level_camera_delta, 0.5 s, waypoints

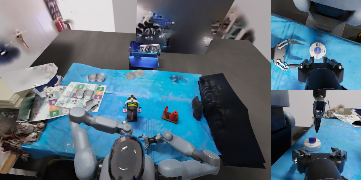R 52 1203 307, -92 37 -12, -13 0 99, 98. L -20 1151 291, 7 100 -6, -97 5 -23, 34. Camera 1242, 2 79 62, 100 -3 0

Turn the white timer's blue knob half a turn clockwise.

R489510474500499502501 L508507480507511508499
